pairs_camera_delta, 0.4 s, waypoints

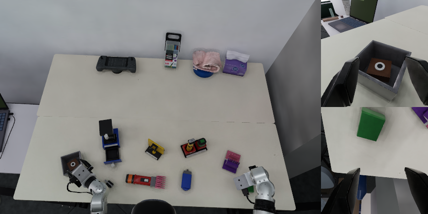R 391 289 980, 31 34 89, -25 -87 42, 57. L -358 249 1020, -74 -46 49, 65 -66 36, 58. Camera 1099, 1 -47 -88

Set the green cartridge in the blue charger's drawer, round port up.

R: position x=-24 y=+42 z=+39 rotation rx=-2.5 ry=+5.2 rz=+19.3 grip=-1 | L: position x=+0 y=+1 z=+0 rotation rx=-0.1 ry=+0.0 rz=+0.0 grip=+1
